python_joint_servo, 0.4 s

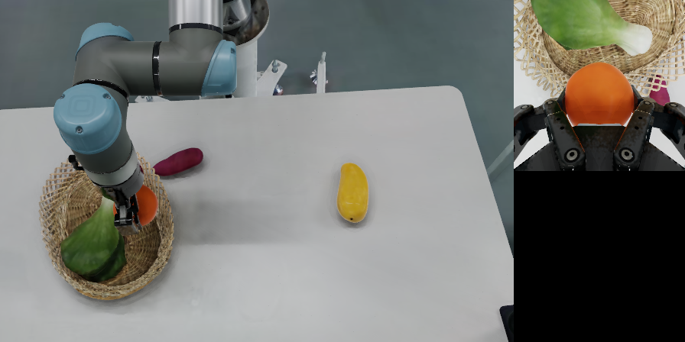R joints 114 -110 -96 -65 89 84, 601 116 130, -1 -1 -100, -87 -49 1, 71. Camera 845 447 956, -42 -17 -89, -39 92 1
arm.servo_j([1.984, -1.915, -1.671, -1.129, 1.561, 1.465])
arm.gripper.move(0.071)

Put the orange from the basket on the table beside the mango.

arm.servo_j([1.984, -1.908, -1.669, -1.132, 1.561, 1.465])
arm.gripper.move(0.031)
